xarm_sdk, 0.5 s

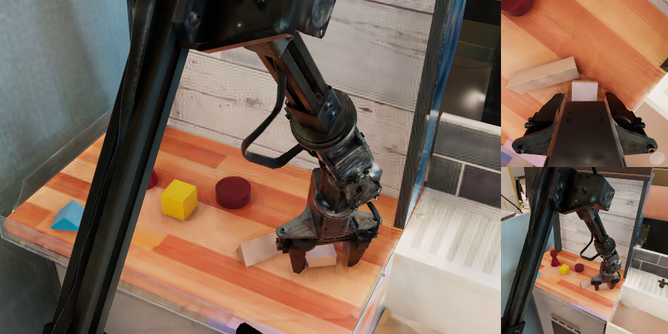R 344 -7 16, 20 15 -97, 64 -77 1, 48. Camera -124 -192 530, 67 39 -63, 50 -87 0
arm.set_servo_cartesian([344.4, -6.9, 16.1, 179.3, -14.7, 39.7])
arm.set_gripper_position(731)

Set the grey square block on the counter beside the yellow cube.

arm.set_servo_cartesian([345.2, -5.0, 15.2, 179.9, -15.2, 38.0])
arm.set_gripper_position(746)
